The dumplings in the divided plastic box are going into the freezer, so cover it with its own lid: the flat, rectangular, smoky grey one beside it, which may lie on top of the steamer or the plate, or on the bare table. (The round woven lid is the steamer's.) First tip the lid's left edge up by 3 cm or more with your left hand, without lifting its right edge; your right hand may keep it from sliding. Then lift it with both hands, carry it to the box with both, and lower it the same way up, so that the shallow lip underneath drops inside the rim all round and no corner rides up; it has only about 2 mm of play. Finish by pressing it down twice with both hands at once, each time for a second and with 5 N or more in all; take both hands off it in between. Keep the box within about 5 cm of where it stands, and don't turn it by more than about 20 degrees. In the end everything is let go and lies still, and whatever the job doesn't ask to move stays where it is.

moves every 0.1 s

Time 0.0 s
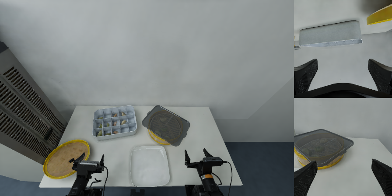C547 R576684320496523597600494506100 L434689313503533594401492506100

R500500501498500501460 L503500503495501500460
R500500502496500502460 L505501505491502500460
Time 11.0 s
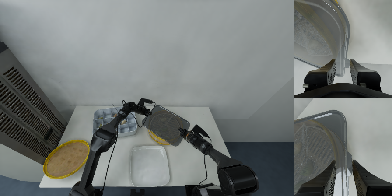C547 R573704354505583556575534443028 L513704398558574533424536554028

R490492511505498503500 L519489484498504497500
R490491510505498503500 L519489484498504497500
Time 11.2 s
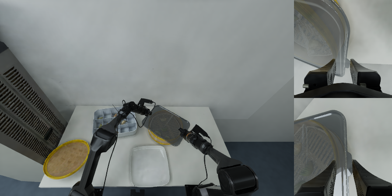C547 R573704355505583556575534443028 L513704398558574533424536554028

R490491510505498503500 L519489484498505497500
R492491512505498503500 L519484486500504498500
R493489513506498502500 L519478487502502498500
R493491512507498504500 L518477487502502499500
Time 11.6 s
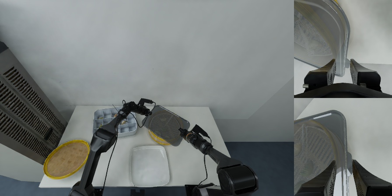C547 R573704355506583556575533443028 L513704398558575533423536553028

R493492512509498507500 L518477486501503500500
R493495510510499509500 L516474488502503501500
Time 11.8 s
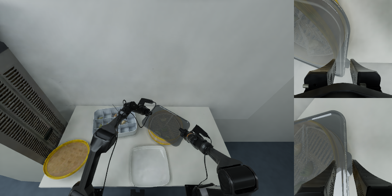C547 R574705355504582558575536444028 L513703398556575534422534553028

R494497508510499510500 L514472490502502501500
R494497507509499510500 L514474490502502501500
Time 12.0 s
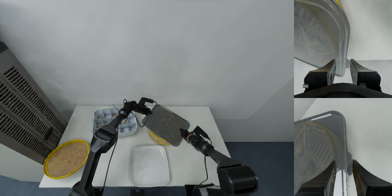C547 R574706355501580560573541445028 L513701398555576535422531554028

R494497506508499509500 L512476491502502501500
R495498505507499508500 L510477492502501501500
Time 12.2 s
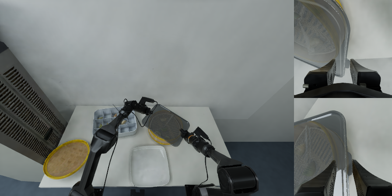C547 R574706355498578562571545446028 L513700397553577536421529554028

R496499504507499508500 L509477493502501501500
R497501502506499507500 L508476495502501501500
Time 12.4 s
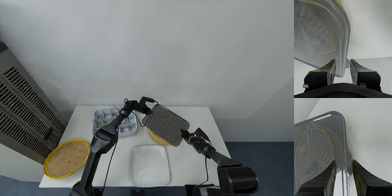C547 R574707355495576564569549447028 L513699397551578536420528554028

R497501502504499506500 L508477495
R497500502503499504500 L509479496
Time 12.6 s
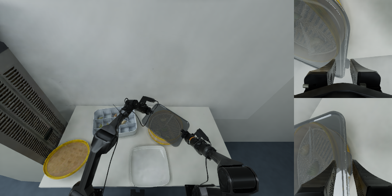C547 R573707355494575566568551448028 L513698397550579536420527554028

R497499502 L509483496
R497499502 L509483496502501497500
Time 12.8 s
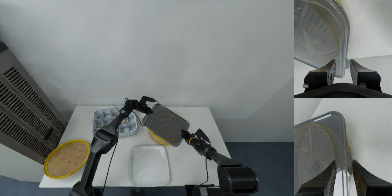C547 R573707355493575566568553448028 L513698397550579536420526554028

R497499502 L509483496502501497500
R497499502 L509484496502501498500
